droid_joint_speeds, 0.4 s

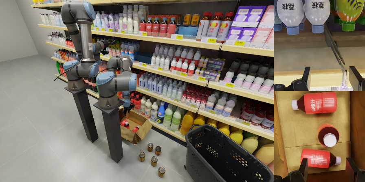R joints -48 -180 -117 27 90 133, 347 -63 290, 0 0 -100, -100 3 0, 55. L joints -57 -107 -149 81 60 177, 513 221 1052, 100 6 7, -6 100 0, 54. Camera -455 -775 1298, 69 49 -54, 58 -81 0

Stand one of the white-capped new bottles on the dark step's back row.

[0.05, -0.26, 0.21, 0.05, 0.00, 0.05, 0.38, 0.00, 0.00, 0.00, 0.00, 0.00, 0.00, 0.38]
